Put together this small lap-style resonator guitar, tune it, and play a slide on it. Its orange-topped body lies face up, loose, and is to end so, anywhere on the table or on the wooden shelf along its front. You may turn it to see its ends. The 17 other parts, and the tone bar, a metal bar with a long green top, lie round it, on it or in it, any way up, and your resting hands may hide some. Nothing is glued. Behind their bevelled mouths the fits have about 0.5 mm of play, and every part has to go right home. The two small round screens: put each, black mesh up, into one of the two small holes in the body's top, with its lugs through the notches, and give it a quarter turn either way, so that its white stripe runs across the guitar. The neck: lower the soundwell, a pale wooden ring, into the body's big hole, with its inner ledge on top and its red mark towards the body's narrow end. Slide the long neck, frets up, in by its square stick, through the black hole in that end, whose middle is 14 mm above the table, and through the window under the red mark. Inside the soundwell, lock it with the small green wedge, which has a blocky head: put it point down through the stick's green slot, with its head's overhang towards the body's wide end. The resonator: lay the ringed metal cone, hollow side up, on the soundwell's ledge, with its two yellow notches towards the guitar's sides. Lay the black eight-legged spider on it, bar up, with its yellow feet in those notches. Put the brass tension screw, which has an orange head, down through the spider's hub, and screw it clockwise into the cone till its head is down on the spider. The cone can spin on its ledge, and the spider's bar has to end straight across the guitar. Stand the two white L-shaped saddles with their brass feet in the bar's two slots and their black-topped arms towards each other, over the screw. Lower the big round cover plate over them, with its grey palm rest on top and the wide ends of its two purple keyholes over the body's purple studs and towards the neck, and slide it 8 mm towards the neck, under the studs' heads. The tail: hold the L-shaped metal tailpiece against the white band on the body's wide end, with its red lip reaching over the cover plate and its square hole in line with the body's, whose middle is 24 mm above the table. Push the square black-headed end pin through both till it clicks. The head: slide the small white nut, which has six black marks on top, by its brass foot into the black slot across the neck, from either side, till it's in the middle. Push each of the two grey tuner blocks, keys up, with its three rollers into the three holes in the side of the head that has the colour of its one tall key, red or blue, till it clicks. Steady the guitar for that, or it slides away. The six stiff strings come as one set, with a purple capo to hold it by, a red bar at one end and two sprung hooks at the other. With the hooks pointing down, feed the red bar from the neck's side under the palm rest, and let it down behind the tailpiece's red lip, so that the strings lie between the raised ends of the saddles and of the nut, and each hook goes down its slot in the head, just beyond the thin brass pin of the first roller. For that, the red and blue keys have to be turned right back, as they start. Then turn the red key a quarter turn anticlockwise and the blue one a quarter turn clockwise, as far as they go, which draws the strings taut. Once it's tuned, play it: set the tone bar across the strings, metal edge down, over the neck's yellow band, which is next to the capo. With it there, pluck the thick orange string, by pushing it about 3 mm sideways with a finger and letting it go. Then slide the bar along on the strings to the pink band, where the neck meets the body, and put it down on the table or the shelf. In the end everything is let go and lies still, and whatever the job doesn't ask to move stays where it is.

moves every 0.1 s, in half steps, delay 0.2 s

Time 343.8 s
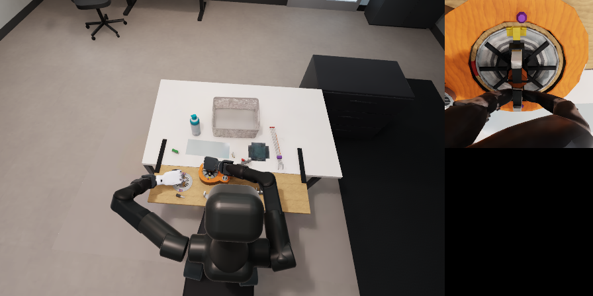C559 R492803396503596528401499514007e563740346 L447807376522595524597481487040e399738323

R502508498
R502510498
R504512498
R504512500
R502508500
